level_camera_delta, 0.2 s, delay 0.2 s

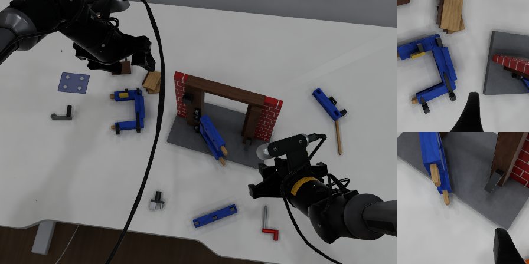R 139 782 264, -28 76 59, 94 9 33, 27. L -123 700 439, 39 92 9, 92 -38 -14, 67. Camera 886, 0 92 40, 100 0 0

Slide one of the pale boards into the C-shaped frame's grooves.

R502500501500500500501 L511552536472438515501
